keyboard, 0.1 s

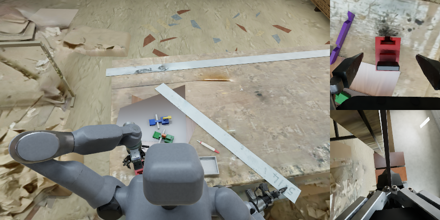R 755 1139 237, 91 0 41, 1 -100 0, 3. L -123 1006 320, 4 99 -15, -95 -1 -30, 88. Camera 1141, 2 82 57, 100 -2 0

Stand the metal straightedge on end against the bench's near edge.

R> d7 r1 s8 x3
